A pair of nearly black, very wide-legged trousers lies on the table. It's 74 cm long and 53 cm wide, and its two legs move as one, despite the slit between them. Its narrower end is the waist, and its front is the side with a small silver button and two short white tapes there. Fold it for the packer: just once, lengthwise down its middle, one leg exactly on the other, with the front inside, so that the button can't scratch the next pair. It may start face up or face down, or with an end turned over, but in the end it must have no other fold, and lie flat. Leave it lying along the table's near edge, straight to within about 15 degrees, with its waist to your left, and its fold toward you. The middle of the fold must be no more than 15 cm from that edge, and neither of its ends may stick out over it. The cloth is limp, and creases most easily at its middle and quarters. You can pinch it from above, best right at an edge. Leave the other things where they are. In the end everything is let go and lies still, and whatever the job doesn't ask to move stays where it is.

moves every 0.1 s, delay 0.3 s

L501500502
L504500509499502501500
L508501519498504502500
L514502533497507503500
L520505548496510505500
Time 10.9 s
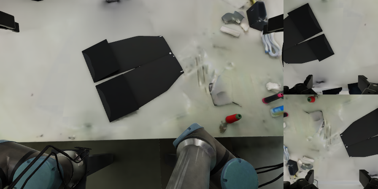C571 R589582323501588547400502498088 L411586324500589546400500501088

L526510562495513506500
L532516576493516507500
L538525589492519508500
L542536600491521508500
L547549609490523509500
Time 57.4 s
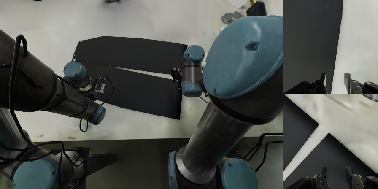C571 R552712336500600499551500414040 L436718322499600500483500402040

R490502481500509500500 L491502503
R490502481500509500500 L491502503
R490503481500509500500 L491503503
R490504480501509500500 L491503503
R490504479501510500500 L491504504
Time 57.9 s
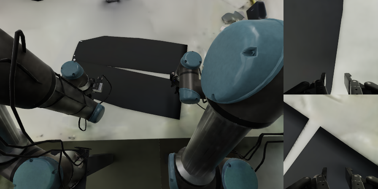C571 R549713331500600500542500409040 L434719323499600500483500402040

R489505479501510500500 L490504504
R489505478500511500500 L490504504
R491505481500509500500 L492503503
R491505481500509500500 L492503503
R491506481500509500500 L492503503
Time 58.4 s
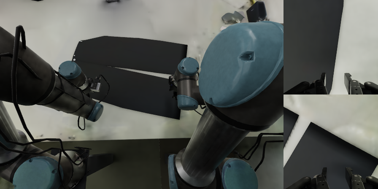C571 R546714324500600500532500405040 L431720323499600500483500402040

R490507480500510500500 L491504503
R489507479500510500500 L491505504
R489508478500510500500 L490505504
R489508478500510500500 L490505504
R491507481500509500500 L492504503
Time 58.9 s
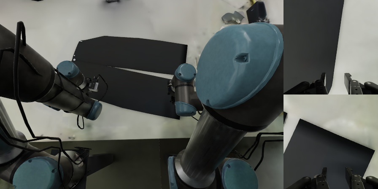C571 R543716319500600500522500402040 L428721324499600500483500402040

R491507481500509500500 L492504503
R491508481500509500500 L492505503
R491509481500510500500 L492506503
R491510480500510500500 L492506503
R491510480500510500500 L492506503
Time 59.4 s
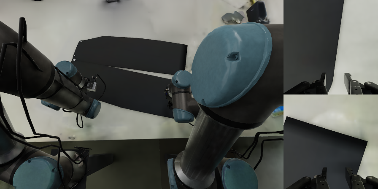C571 R540718313500600500512500401040 L426722325499600500483500402040

R491510481500510500500 L492506503
R491509482500509500500 L493505503
R494507486500507500500 L495504502
R494507488500506500500 L495504502
R495507489500505500500 L496504502
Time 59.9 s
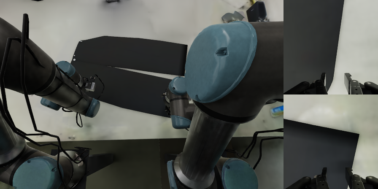C571 R537721307500600500502500400040 L423724326499600500483500402040

R495507490500505500500 L496504502
R496507490500505500500 L496505502
R496507490500505500500 L497504502
R496507491500505500500 L497504502
R496507492500505499500 L497504502
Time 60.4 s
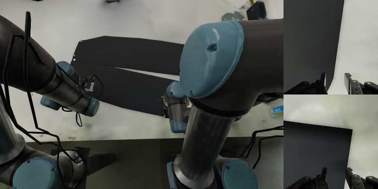C571 R536723304500600500495500400040 L422725326499600500483500402040

R497506492500504499500 L497503501
R497505493500504499500 L498503501500499499500
R498505494500503500500 L498503501
R498504494 L498503501
R498504495500502500500 L498502501
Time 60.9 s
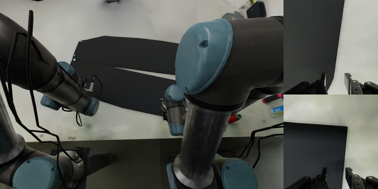C571 R535725302500600500490500400040 L421726326499600500483500402040

R498503495 L498502501
R498503495500502500500 L499502501
R498503496 L499502501
R498503496500502500500 L499502501
R498503496 L499501501
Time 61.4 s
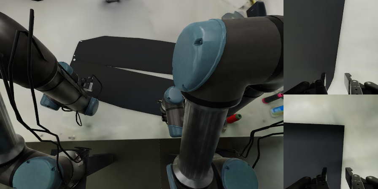C571 R534726300500600500488500401040 L420727326500600500483500401040

R498503496500502500500 L499501501
R498502496 L499501501
R498502496500502500500 L499501501
R499502496 L499502501
R499502496500502500500 L499502501
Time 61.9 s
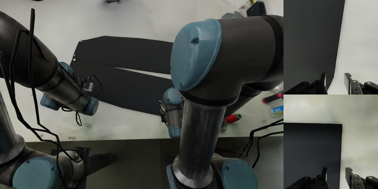C571 R533727299500600500486500401040 L420728326500600500483500401040

R499502496
R499502497
R499501497
R499501498
hold
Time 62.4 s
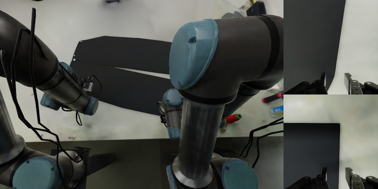C571 R533728299500600500484500401040 L420728327500600500484500401040

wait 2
L500500500
R500501499500501500500 L499501501
R500502499 L499502501
R499503500 L499503502500501501500
R499504500 L499504502
R499504500499501500500 L499504502
R499504501 L499504502
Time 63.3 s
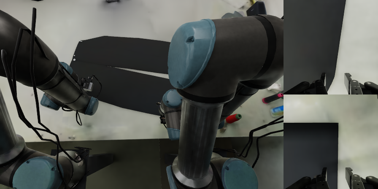C571 R533728298500600500483500401040 L419728327500600500483500401040

R499503501 L499504502
R499503501 L499503503500501500500
R499503501 L499503502
R499503501 L499503502
R499504501 L499503501
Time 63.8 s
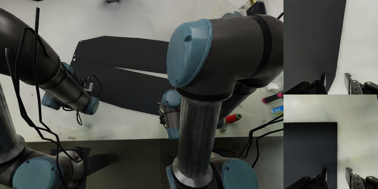C571 R533729297500600500482500402040 L419729327500600500483500401040

R499504501 L500504501
R499504501 L500504500
R499504502 L500504500
R499504502 L500504500
R500504502 L500504500
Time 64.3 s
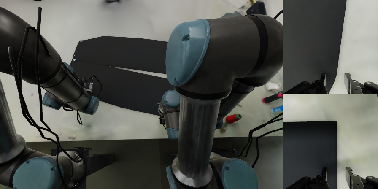C571 R532731297500600499482499402040 L419730328500600500482500402040

R500504502 L500504500
R500504502 L500504500
R500504502 L500505500
R500504502 L500505500
R500504502 L500505500
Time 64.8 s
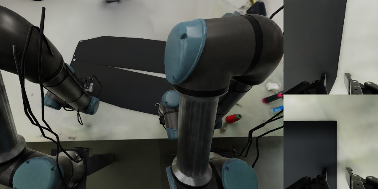C571 R532732297500600499482499402040 L419732328500600500482500402040

R500504502 L500504500
R500504502 L500504501
R500504502 L500504501
R500504502 L500504501
R500504502 L500504500
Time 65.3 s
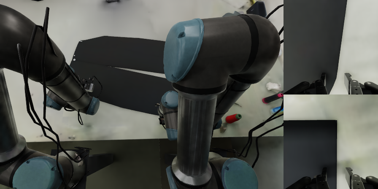C571 R532733297500600499482499402040 L419733328500600500482500402040

R500504502 L500504500
R500504502 L500504500
R500500500 L500500500
R500500500 L500500500
R500498500 L500498500
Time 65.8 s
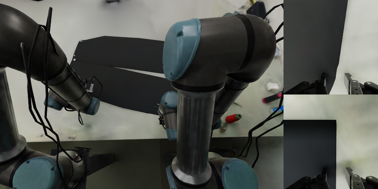C571 R532734297500600499482499402040 L419734328500600500482500402040

R500497500 L500497500
R500497500 L500497500
R500497500 L500496500
R500498500 L500497499
L500497499
R500498500500500500487 L500497499500500500487
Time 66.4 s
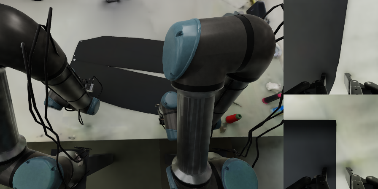C571 R532734297500600500482500402040 L419734328500600500482500402040

R500497500500500500487 L500497499500500500487
R500498500500500500460 L500497499500500500460
R500498501500500500460 L500498499500500500460
R500499500500500500466 L500498499500500500468
R500500500500500500473 L500499499500500500473
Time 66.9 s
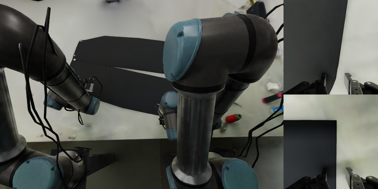C571 R532733297500600499482499402038 L419733328500600500482500402036

R500500500500500500480 L500499500500500500482
R500500500500500500491 L500499500500500500486
R500500500500500500491 L500499500500500500487
R500500500500500500491 L500499500500500500487
hold
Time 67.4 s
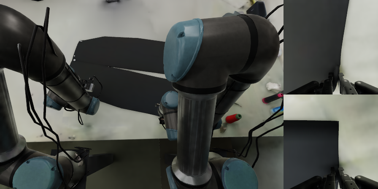C571 R532733297500600499482499402010 L419733328500600500482500402014

hold
hold
hold
hold
hold
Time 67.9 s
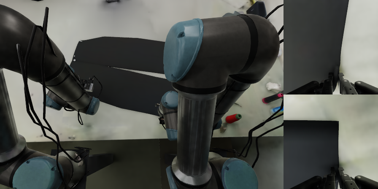C571 R532733297500600499482499402010 L419733328500600500482500402014

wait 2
R500489500 L500492499
R501477500 L500483499
R502456501500499500491 L500467494500499500490
R504439502500498500491 L500453490500498500490
R506425503500496500491 L501441483500496500490
R507416504500495500491 L501433477500495500490
R509411504500494500491 L502427470500493500490
R511409504500493500491 L503424465500492500490
